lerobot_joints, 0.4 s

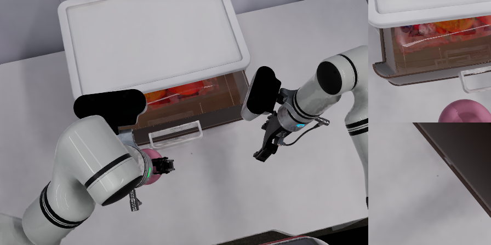R joints 40 118 -73 -73 24 101 -46, 361 -167 147, 6 20 -98, 85 -52 -6, 63. L joints -60 -109 96 111 -44 -127 -60, 314 87 297, 23 -10 -97, -10 -99 8, 54. Camera 95 69 1068, 35 -8 -93, -23 -97 0
{"right_j1.pos": 40.1, "right_j2.pos": 117.9, "right_j3.pos": -72.9, "right_j4.pos": -73.2, "right_j5.pos": 24.4, "right_j6.pos": 101.2, "right_j7.pos": -45.9, "right_grip.pos": 100, "left_j1.pos": -60.4, "left_j2.pos": -109.4, "left_j3.pos": 96.0, "left_j4.pos": 111.5, "left_j5.pos": -44.0, "left_j6.pos": -126.7, "left_j7.pos": -60.1, "left_grip.pos": 87}

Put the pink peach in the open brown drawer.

{"right_j1.pos": 40.1, "right_j2.pos": 117.9, "right_j3.pos": -72.9, "right_j4.pos": -73.2, "right_j5.pos": 24.4, "right_j6.pos": 101.2, "right_j7.pos": -45.9, "right_grip.pos": 100, "left_j1.pos": -78.0, "left_j2.pos": -96.9, "left_j3.pos": 94.2, "left_j4.pos": 86.9, "left_j5.pos": -55.4, "left_j6.pos": -124.5, "left_j7.pos": -61.8, "left_grip.pos": 79}
